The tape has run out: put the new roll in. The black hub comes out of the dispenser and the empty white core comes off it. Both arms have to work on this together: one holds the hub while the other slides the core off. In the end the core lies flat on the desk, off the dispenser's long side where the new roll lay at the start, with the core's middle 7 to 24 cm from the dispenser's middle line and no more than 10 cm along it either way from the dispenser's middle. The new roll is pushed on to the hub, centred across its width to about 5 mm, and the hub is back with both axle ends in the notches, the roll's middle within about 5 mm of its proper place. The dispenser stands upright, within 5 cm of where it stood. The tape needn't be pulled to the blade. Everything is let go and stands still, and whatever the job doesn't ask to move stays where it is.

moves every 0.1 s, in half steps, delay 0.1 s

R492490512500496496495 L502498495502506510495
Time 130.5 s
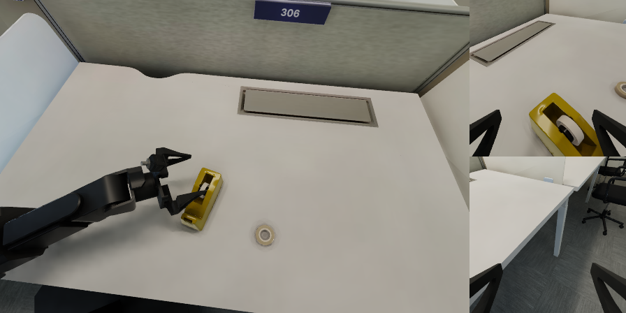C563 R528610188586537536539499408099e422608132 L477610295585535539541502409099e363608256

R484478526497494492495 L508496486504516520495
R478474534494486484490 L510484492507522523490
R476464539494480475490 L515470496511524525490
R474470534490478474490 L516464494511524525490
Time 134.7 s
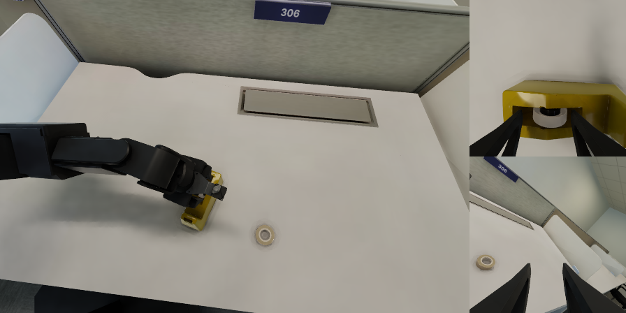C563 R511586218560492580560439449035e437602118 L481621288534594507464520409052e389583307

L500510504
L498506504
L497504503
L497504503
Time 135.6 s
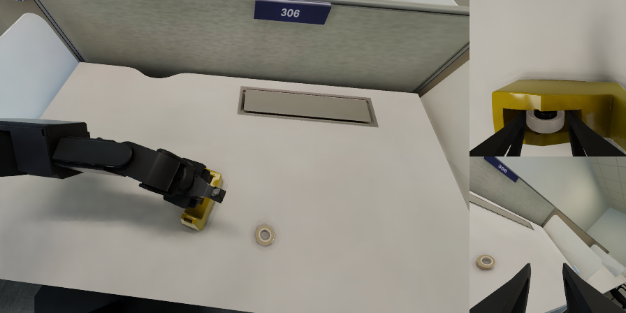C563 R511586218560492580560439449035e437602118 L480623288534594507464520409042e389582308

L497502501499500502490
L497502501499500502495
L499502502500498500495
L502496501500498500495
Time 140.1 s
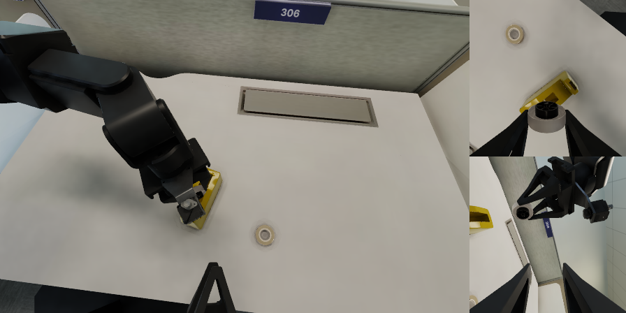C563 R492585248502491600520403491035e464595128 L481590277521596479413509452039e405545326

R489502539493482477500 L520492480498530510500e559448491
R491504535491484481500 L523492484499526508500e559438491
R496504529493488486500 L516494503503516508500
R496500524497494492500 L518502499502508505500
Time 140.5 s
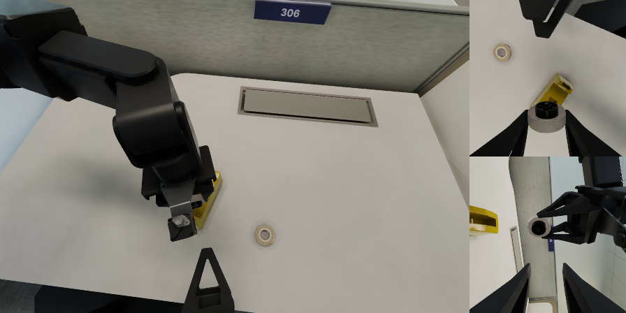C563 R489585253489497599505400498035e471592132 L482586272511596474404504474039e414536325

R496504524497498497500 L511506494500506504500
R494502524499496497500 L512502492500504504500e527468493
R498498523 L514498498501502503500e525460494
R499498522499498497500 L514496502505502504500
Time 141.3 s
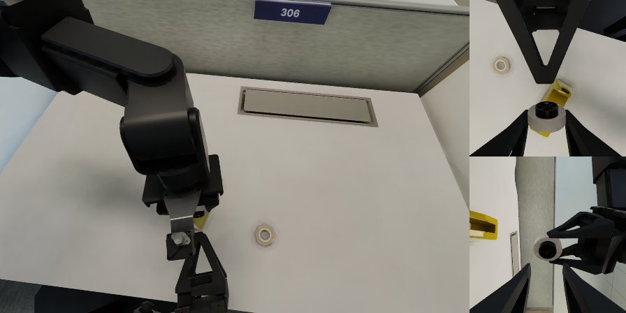C563 R485585259484500599500400500035e473591136 L483584267506596472401501484039e420529323

R506500507 L509506509e508486497
R506500507 L509504513
R506500507 L508508510
R504500506 L507506508
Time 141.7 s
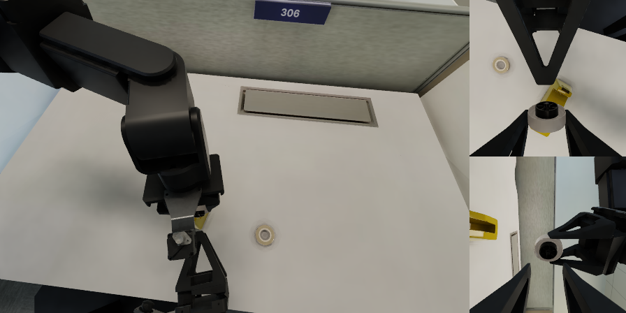C563 R486585259484500599500400500035e474591137 L483584267505596473401501484039e421527323

R502500505 L505506502
L503502499
hold
hold
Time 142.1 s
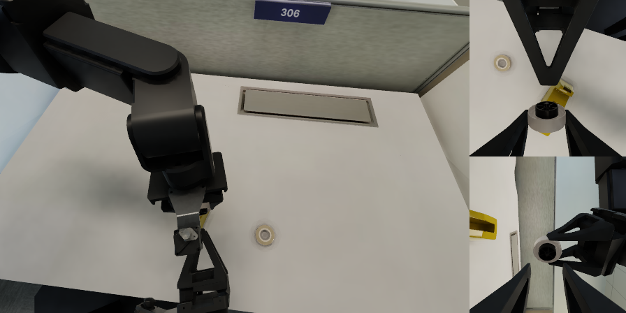C563 R486585260484500599500400500035e474591138 L484585268505596473402501483039e421527322

hold
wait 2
R499502513500498500500
R498504523
R496502523
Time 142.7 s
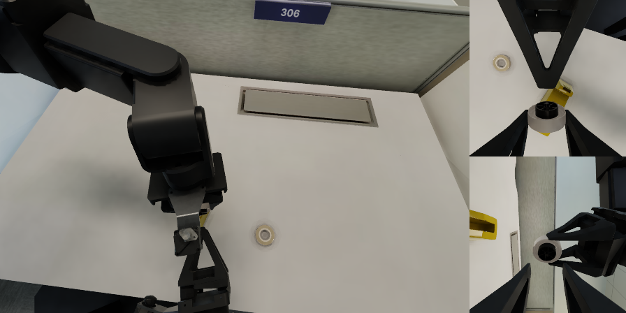C563 R486585261484501599500400501035e474591139 L484585268505596473402500483039e421527322

R496502518500498500500
R498504514
R501502512
R499500508
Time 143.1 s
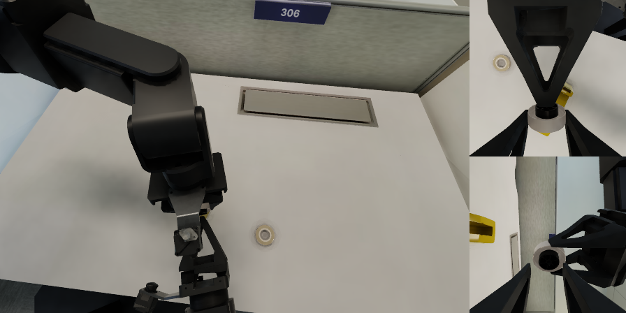C563 R486586265483501599500400501035e475591142 L484585268505596473402500483039e421527322

R499502506
R498502510
R497500512
R498498510
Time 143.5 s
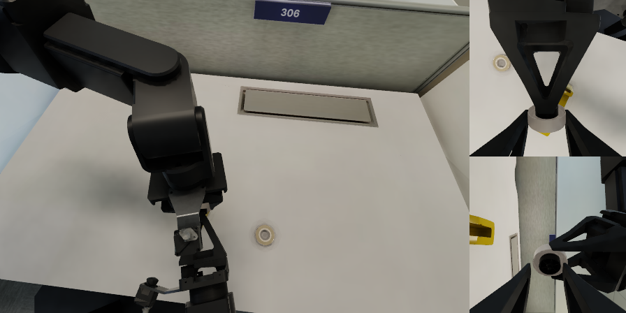C563 R485586266483501599500400501035e475591144 L484585268505596473402500483039e421527322

R498498510
R499500506
R500500504
R498498504500498500495
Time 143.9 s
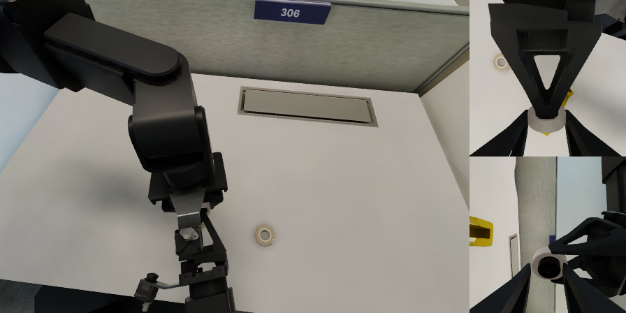C563 R485586268483501599500400501035e475591145 L484585269505596473402500482039e421527322

R499498502500498500495
R499498502500500500490
R499502502500500500490
R499502502500500500490
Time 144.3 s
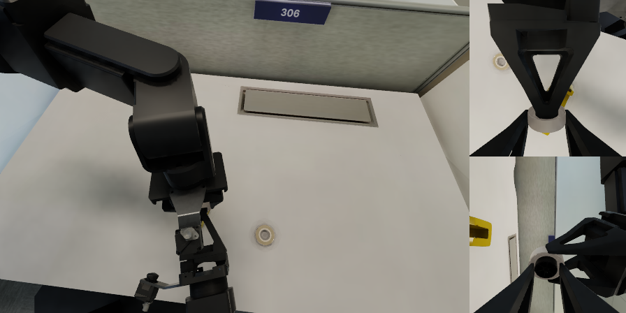C563 R485585268482500598499400500026e475591145 L484585269505596474402500482039e421527322

R497502501499500502490
R497502501499500502495
R497502501500500500495
R498502499500500500495
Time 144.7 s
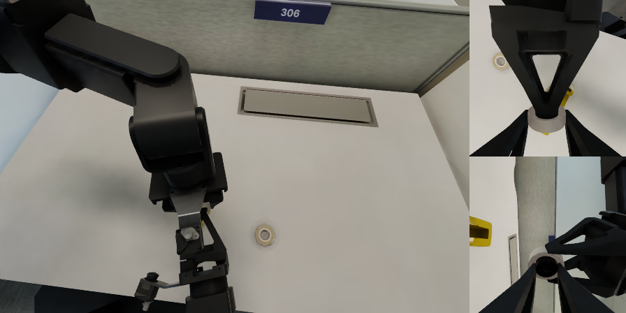C563 R485586268483501598500400500023e475591146 L484586269505596474402500482039e421527322

R497502501500500500505
R498500499
R498500499
L501500498500502500519
L501500498500502500519
L501502503503500499513
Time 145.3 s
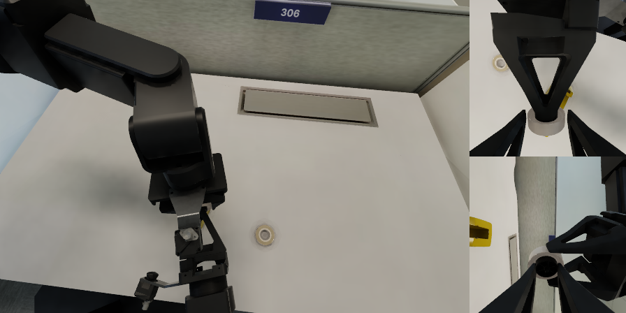C563 R485586268483501598500400501023e475591146 L484585268505596473402500482044e421527322

R503500497 L499502506
R503500497 L498502505
R503500497 L499500506
R503500497 L500500504
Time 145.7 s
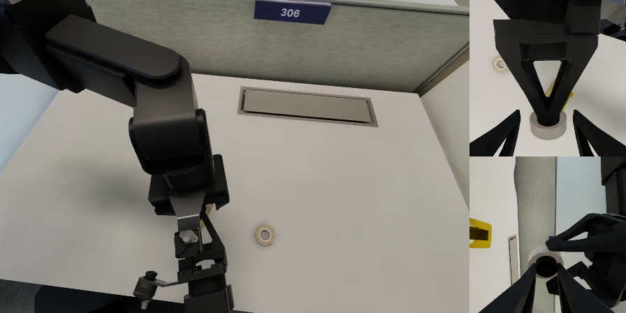C563 R484586269482500598500400500023e475591146 L484585268505596473401500483057e422527322

R501502498506500501500 L500500504490500498500
R501502498514500502500 L500500504477500496500
R503510499517500506500 L499504508469496497500
R500520500517502510500 L502512525466492498500
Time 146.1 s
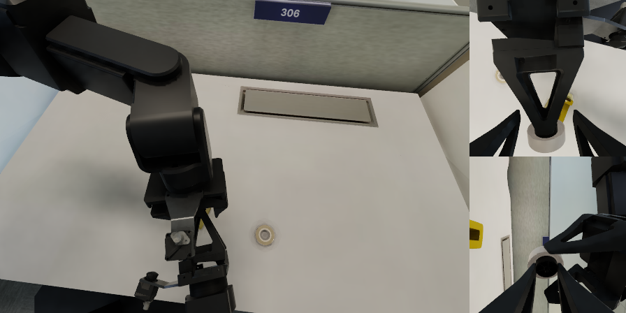C563 R485584268481493598498400493023e474592146 L484584264506592462401502488057e421530322

R499520502517502510500 L503512532466490498500
R500518500520502509500 L506508527466490498500
R502516501520502509500 L504508526466490498500
R502518501519502511500 L504510526465490500500
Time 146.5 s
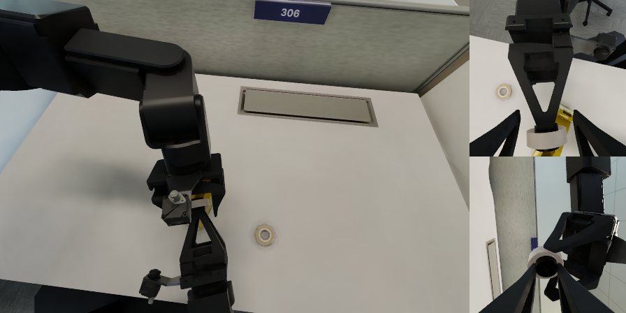C563 R484584269481478596501403477023e470595149 L484584265509579440401502488057e415538323

R502518501519502511500 L504512526465490500500
R504518502519504511500 L506512525466492498500
R504520502519504511500 L507510519463492499500
R502518501520502509500 L510508511461492498500
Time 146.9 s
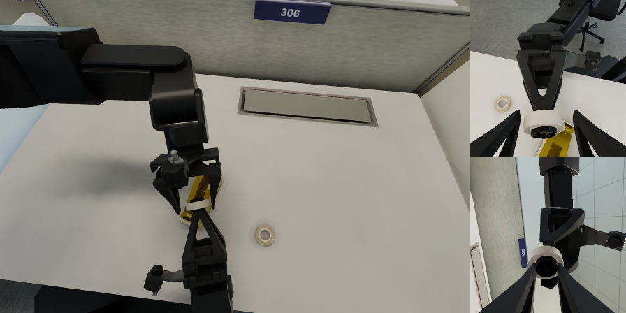C563 R484584269482464592503407464023e465598153 L483584267511565425401502486057e411546323

R501520503520502509500 L512510503461494498500
R503518503519502511500 L511510500460496497500
R503520503515502511500 L511512505466494498500
R502520501514502508500 L505494509468496499500
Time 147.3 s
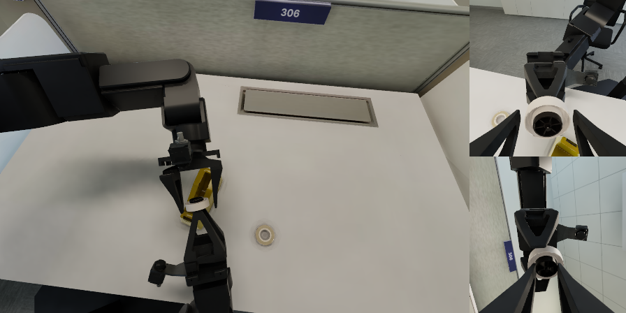C563 R484584269483449584506414449023e461600160 L484587268515543411401502485057e410556319

R503516499507502508500 L505502513487498499500
R503516503501502507500 L504494506493498501500
R501508498 L504500506
R501508498 L503504508
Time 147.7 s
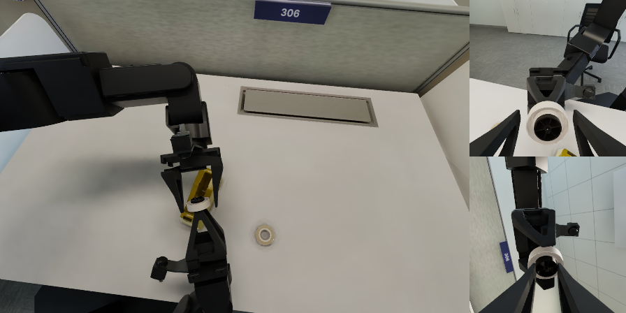C563 R484586269485444581508418444023e459600164 L484585268515529406401501484057e410556320

R501504498 L501502507
R499504497 L503502508
R498506499 L504502506
R498504499 L503500503
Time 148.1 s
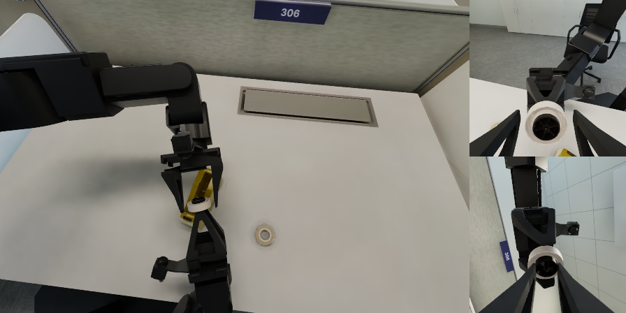C563 R485586269485443581509418444023e459600164 L484586268515529406401501484057e410556320

hold
hold
hold
hold
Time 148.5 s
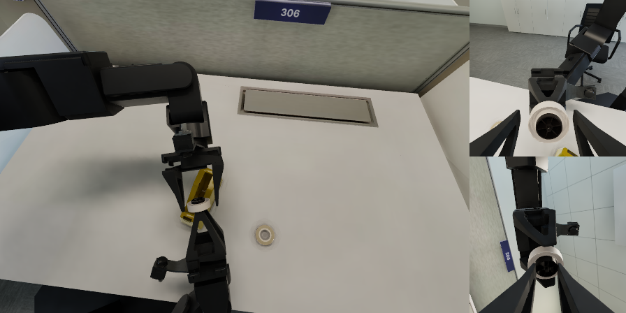C563 R484587269486443581509418444023e459600164 L484585268516529406401500484057e410555320

L498504504
L495508506
L498508505
L497504501
L497502501500500500495e496494505
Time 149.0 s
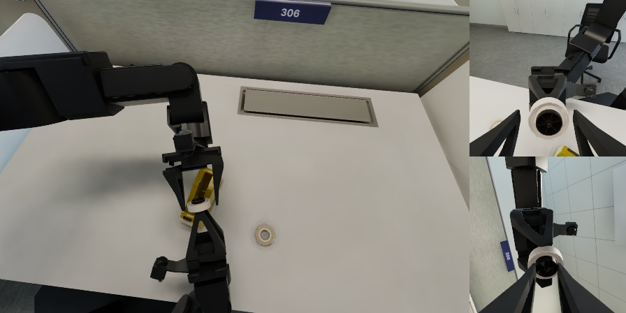C563 R484587269486443581509418444023e459600164 L484586269516529406401500484057e410555320

L497502501500500500495
L496504505504500502490
L498498505503498499490
L498498505501498498490
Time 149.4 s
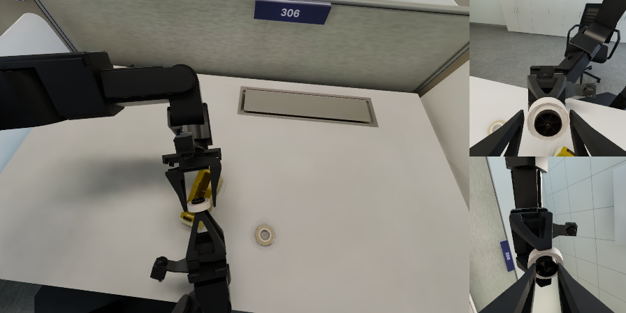C563 R485587269486443581509418444023e459600164 L484587269515529406401500484046e410555320

L496498500500500500490
L497500497500502500490
L498500499500502500490
L501498498501500498495
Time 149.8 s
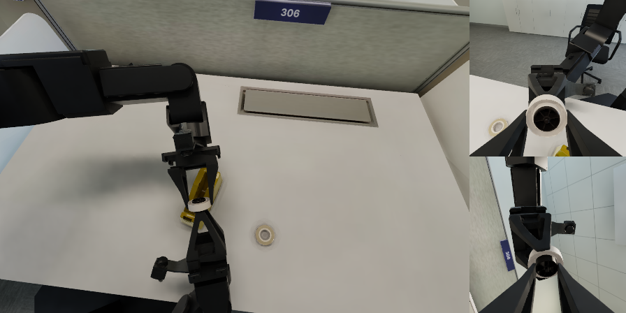C563 R485587269486443581509418444023e459600164 L484587270516529406401499483039e410554320

L500500496501500498495
L496492505500502500495
L496486514500502500505
L496478529
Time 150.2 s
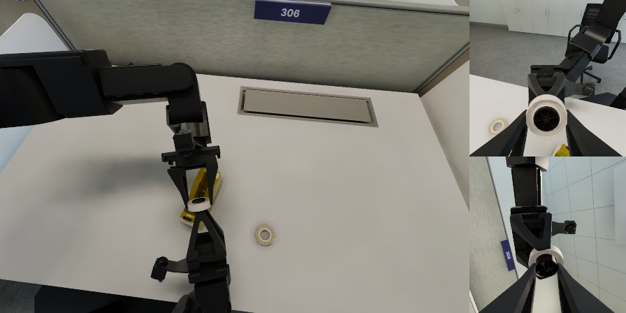C563 R485587269486443581509418444023e459600164 L484587270516530406401499484039e410554321

L496470542e495452522
R505500480e515496476 L518494543511492500500
R507500459e515498456 L536526538521486503500
R506500437 L542544519516480507500
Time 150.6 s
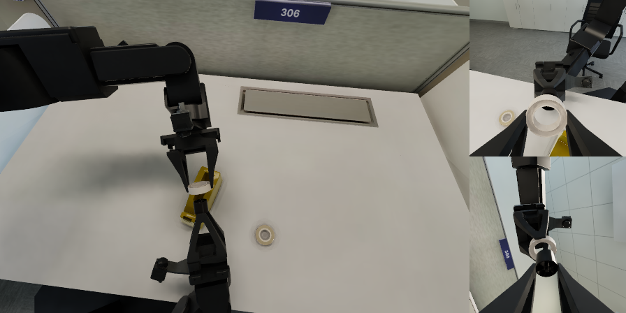C563 R485587267487442581510418443023e459600162 L485583277518535408402502482039e410547323

R512496424 L542552510517478510500e521476498
R505498430 L533550500518484508500e522472499
R508498429 L532556501523482513500
R511494428 L542558499526478512500
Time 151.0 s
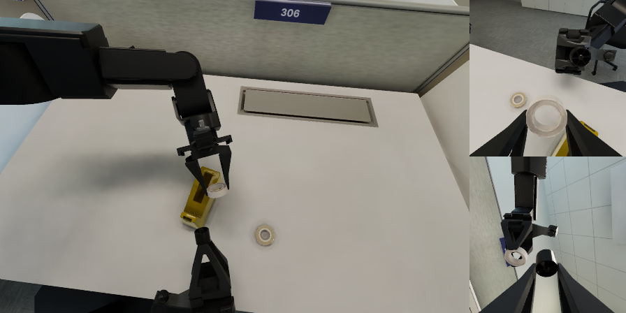C563 R487588256486443581510418444023e460601151 L491591278526545415404501471039e413543323

R506494452 L542564495528478515500
R503496479 L546562486525480513500
R496494498 L547560473525484513500
R496494500 L549558469522482514500
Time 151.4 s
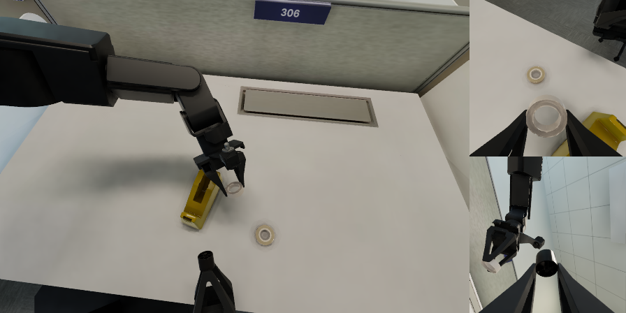C563 R489588247486444582509417445023e460600142 L501604281538566435413501451039e416544321

R496496500 L542564475521480516500
R497496501 L537568477520480518500
R497496501 L529576480520480520500
L519576482513482519500
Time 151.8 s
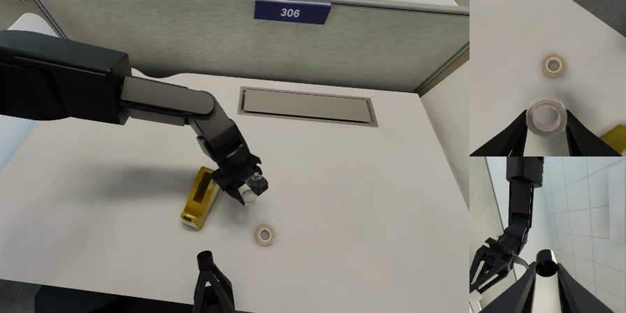C563 R489587247486443581509417444023e460600143 L509613280539579453421503439039e423546317

L510562487510486516500
L508554493507490510500
L506546492502494505500
L503546493501496507500
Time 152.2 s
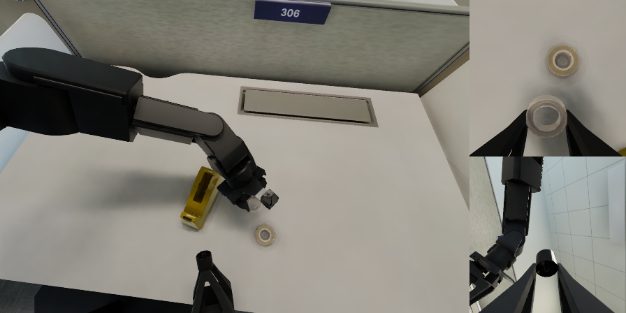C563 R488587247486443581509418444023e460600143 L513623279536586464427502431039e428550312

L501542494501496507500
L502536495502496505500
L500528491
L500528491
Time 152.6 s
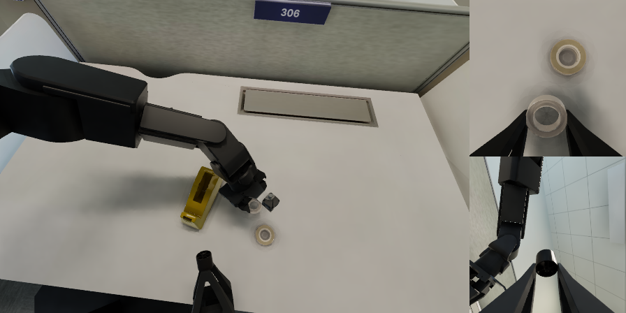C563 R488587247486443581509418444023e460600143 L513628279535587466429501430039e430552310

L500530491
L500532491
L498534490
L498526490501500503529
